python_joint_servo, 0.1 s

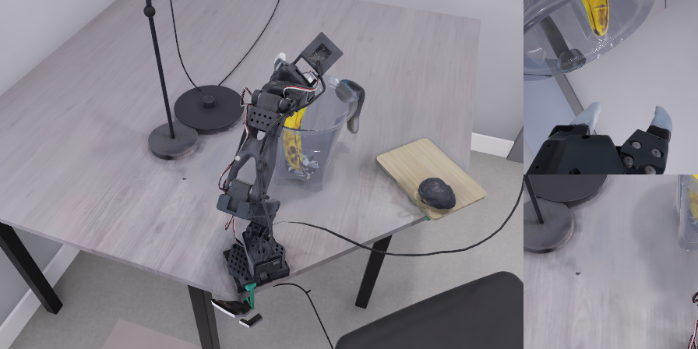R joints 46 -46 6 59 63, 148 -153 277, 65 -68 -34, 75 47 47, 53. Camera -449 163 742, 63 -25 -73, -37 -93 0
arm.servo_j([0.805, -0.806, 0.113, 1.027, 1.101])
arm.gripper.move(0.053)

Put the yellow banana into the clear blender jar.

finish()
